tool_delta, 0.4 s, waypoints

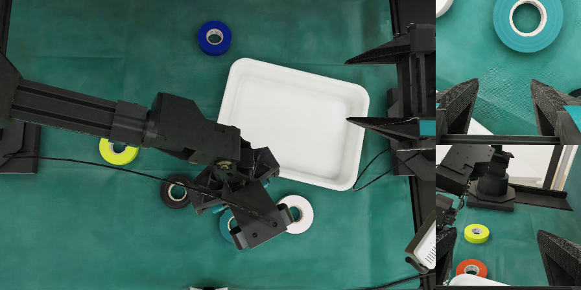R 185 381 132, -100 3 -1, -1 -10 99, 67. L 53 604 6, 15 95 -28, -89 1 -45, 43. Camera 676, 3 99 16, 100 -3 0

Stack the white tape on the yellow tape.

R500500500500500500500 L557447516507512484501
